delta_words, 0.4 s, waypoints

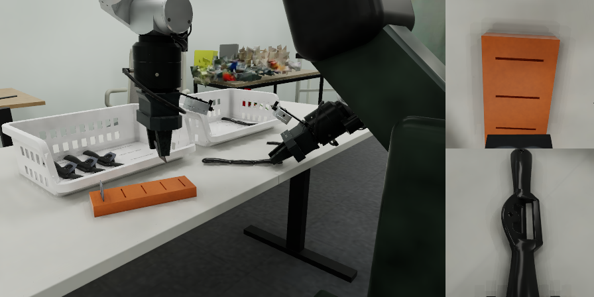R 134 289 846, -81 59 3, 4 0 100, 25. L -128 197 654, -3 100 -2, 49 0 -87, 43. Camera 307, 0 30 95, 100 0 0

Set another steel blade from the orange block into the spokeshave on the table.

R right 0 close 24 L right 58 up 32 away 30 tipaway 6 ccw 2 tipright 8 close 43
